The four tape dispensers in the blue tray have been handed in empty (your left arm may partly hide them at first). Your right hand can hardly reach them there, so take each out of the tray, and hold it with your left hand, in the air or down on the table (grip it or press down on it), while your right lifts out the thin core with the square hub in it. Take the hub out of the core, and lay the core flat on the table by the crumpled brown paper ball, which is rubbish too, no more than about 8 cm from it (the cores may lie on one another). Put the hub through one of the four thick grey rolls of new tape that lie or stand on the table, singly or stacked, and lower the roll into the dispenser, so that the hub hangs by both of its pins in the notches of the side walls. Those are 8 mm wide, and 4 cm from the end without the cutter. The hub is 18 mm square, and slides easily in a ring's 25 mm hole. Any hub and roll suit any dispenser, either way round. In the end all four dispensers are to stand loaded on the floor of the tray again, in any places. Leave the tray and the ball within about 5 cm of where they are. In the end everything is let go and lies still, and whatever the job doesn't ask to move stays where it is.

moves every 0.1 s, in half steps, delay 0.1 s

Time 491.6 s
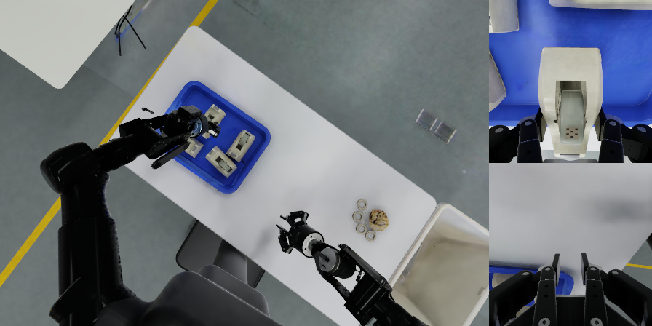C588 R534723205460590518544501590029e589623163 L471733295518594528583501444049e421633248

L499542502
L499538502
L499532502
L499530502
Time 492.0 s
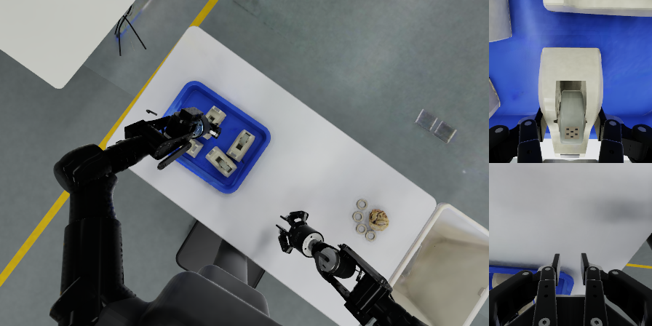C588 R534723205460590518544501590029e589623163 L471738295518594528583501444049e424637248

L499524502
L499522502
L499522502
L499520502
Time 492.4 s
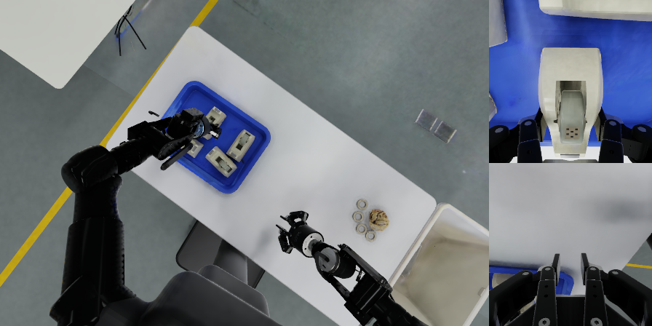C588 R534723205460590518544501590029e589623163 L471741295518594528583501444049e425639247

L497520501
L497514501
L497510501
L499506502
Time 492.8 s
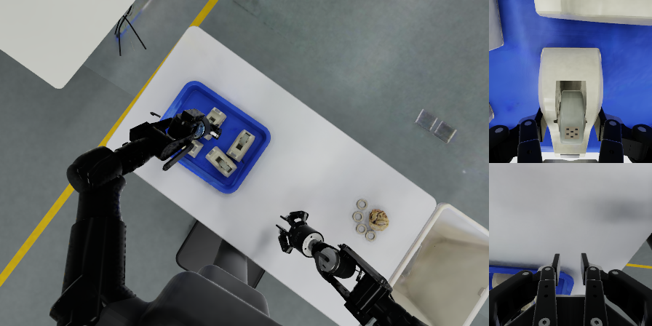C588 R534723205460590518544501590029e589623163 L471743295518594528583501444049e427640247

L499504502
hold
hold
hold
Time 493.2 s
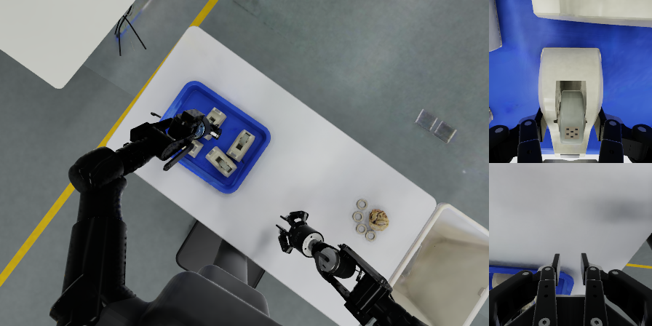C588 R534723205460590518544501590029e589623163 L471744295518594529583501444049e427640247

hold
hold
hold
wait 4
L500500500500500500518
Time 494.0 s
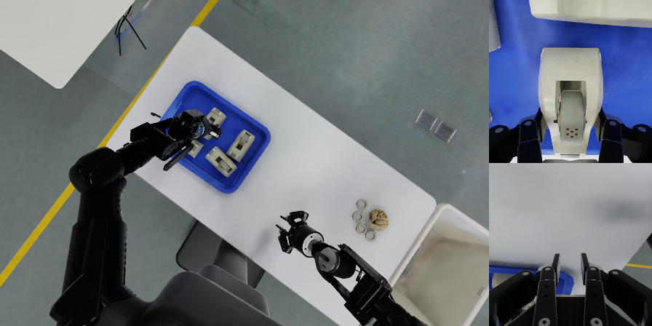C588 R534723205460590518544501590029e589623163 L471744295518594529583501444049e427640246

L500500500502500501518
L499500502502500501515
hold
hold
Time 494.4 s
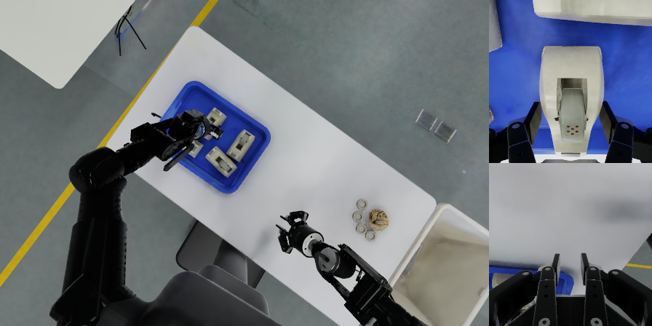C588 R534723205460590518544501590029e589623163 L471744295518594529583501444065e427640246

hold
hold
L496480495
L493458491
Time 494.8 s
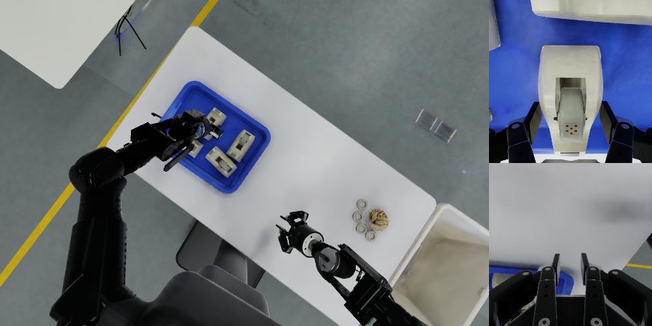C588 R534723205460590518544501590029e589623163 L471744295518594529583502444065e426640247

L491438488498500499507
L491424488498498499507
L494414490498500499505
L496406491
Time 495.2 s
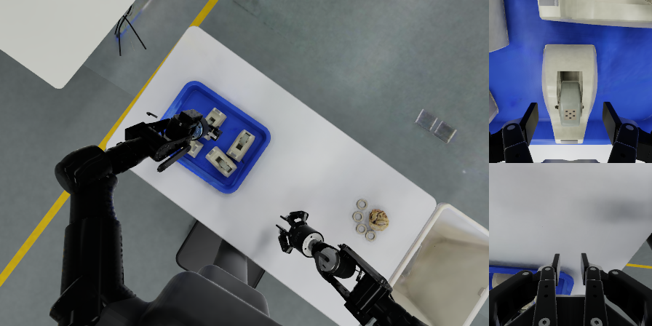C588 R534723205460590518544501590029e589623163 L470737294518594529583502444071e422636247

L497424493
L499444495
L499464497
L501478498
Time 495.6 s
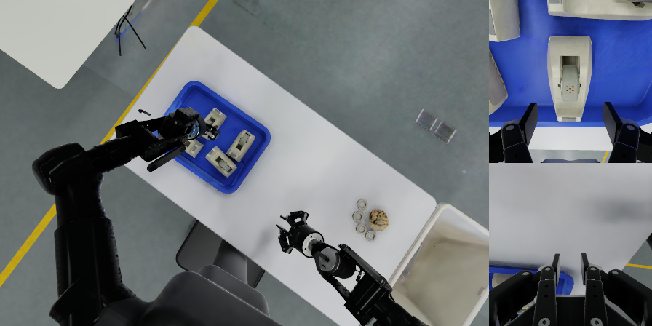C588 R534723205460590518544501590029e589623163 L469730293518594529583501444071e417631248

L502486501
L502490501
L502492501
L502496501
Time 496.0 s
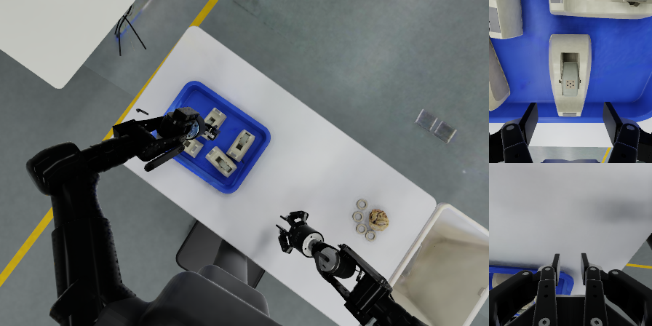C588 R534723205460590518544501590029e589623163 L469728293518594529583501444071e416630248

hold
hold
hold
hold
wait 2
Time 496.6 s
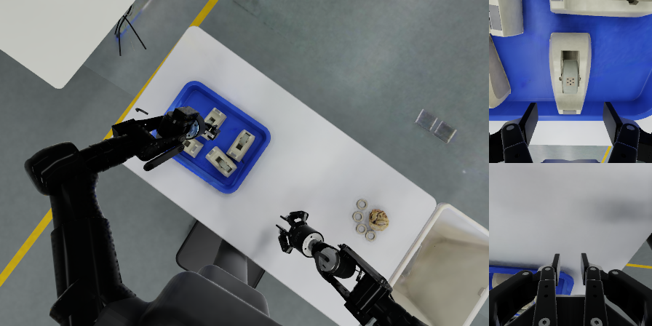C588 R534723205460590518544502590029e589623163 L469728293518594529583501444071e416630248

hold
L504502498
L502502497
hold
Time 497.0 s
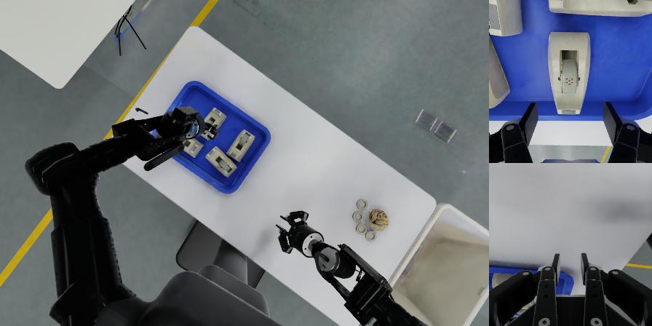C588 R534723205460590518544502590029e589623163 L469728294518594529583501444071e416630248

hold
L489502496501498498500e487498495
L459500483502494497500e460492481
L419492468504490493500e422478463
L375474456508488491500e386454441
L344450442512488488500e360426422
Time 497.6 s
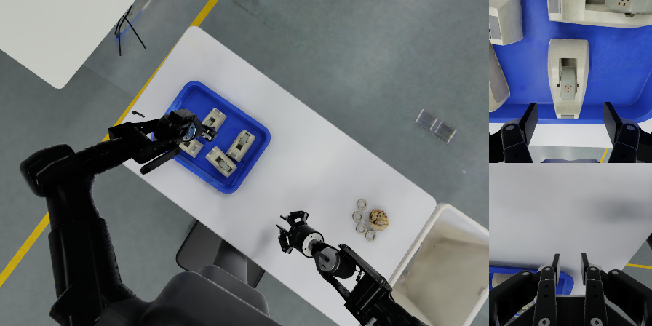C588 R534723205460590518544502590029e589623163 L466728291519594530584500446071e412629246

L332422430516492489500e354394409
L340398421520498491500e366366404
L363382417520504493500e391350410
L396382420516510496500e421350425
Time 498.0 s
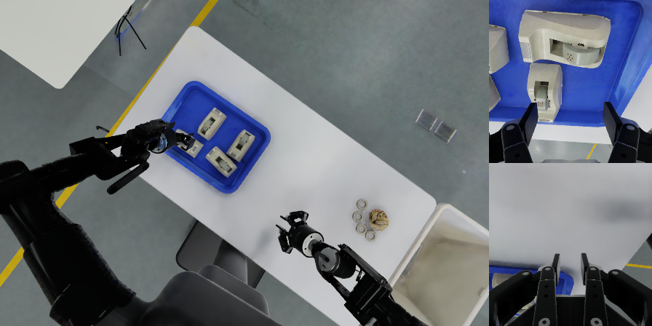C588 R534723205460590518544502590029e589623163 L448722284522591535586498449071e397620237

L429400432513512498500e449372444
L457426451509512501500e473406463
L476450467506508501500
L484468479503506502500
